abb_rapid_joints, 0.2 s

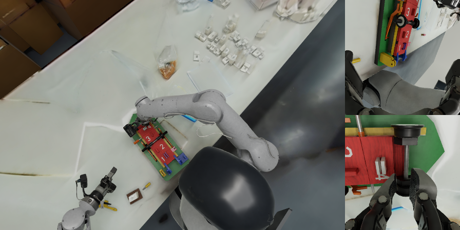R joints 35 -92 -62 -67 21 -33 29, 535 -42 130, 16 19 -97, 98 -13 14, 19. L joints -61 -24 75 -100 -77 -7 -50, 408 244 242, 19 -78 -59, 15 -57 81, 119. Camera 209 44 1186, 20 -22 -95, -74 -68 0
T_ROB_R: MoveAbsJ [35.3,-92.0,-62.3,-66.9,20.6,-32.8,29.3], vmax, fine, tool0;
T_ROB_R: g_MoveTo 18.8;
T_ROB_L: MoveAbsJ [-61.0,-24.1,74.6,-100.1,-77.1,-7.0,-50.3], vmax, fine, tool0;
T_ROB_L: g_MoveTo 119.4;

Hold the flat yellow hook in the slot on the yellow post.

T_ROB_R: MoveAbsJ [35.3,-92.0,-62.3,-66.9,20.7,-32.7,29.4], vmax, fine, tool0;
T_ROB_R: g_MoveTo 20.2;
T_ROB_L: g_MoveTo 120.4;
